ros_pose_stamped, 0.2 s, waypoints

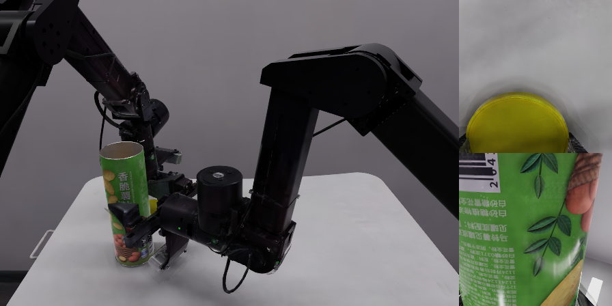R 302 177 121, 54 84 -2, -84 54 -1, 65. L 438 176 14, 11 -5 -99, -38 -92 0, 70. Camera -227 28 447, 91 -2 -42, -3 -100 0
right_pose: {position: {x: 0.3018, y: 0.1770, z: 0.1214}, orientation: {x: -0.348, y: 0.625, z: 0.334, w: 0.614}}
right_gripper: {position: 0.0652}
left_pose: {position: {x: 0.4382, y: 0.1763, z: 0.0144}, orientation: {x: 0.979, y: -0.196, z: 0.060, w: 0.014}}
left_gripper: {position: 0.0699}

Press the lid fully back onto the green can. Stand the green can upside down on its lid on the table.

right_pose: {position: {x: 0.3018, y: 0.1770, z: 0.1214}, orientation: {x: -0.347, y: 0.625, z: 0.333, w: 0.615}}
right_gripper: {position: 0.0253}
left_pose: {position: {x: 0.4366, y: 0.1766, z: 0.0595}, orientation: {x: 0.979, y: -0.194, z: 0.058, w: 0.010}}
left_gripper: {position: 0.0296}
